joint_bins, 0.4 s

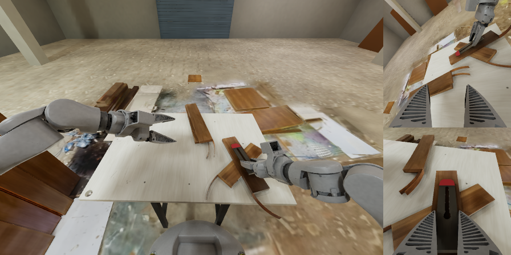R joints -77 -37 14 -144 65 -69 -27, 442 -235 66, 65 16 -74, 24 -97 0, 47. L joints 65 68 -11 -133 -15 15 -47, 483 109 232, 47 -68 -57, -81 -7 -58, 84. Base. Camera 55 24 629, 75 1 -67, 0 -100 -1

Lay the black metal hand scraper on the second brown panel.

123 113 124 132 136 144 122 5 127 126 128 128 130 129 126 181 128 128 128
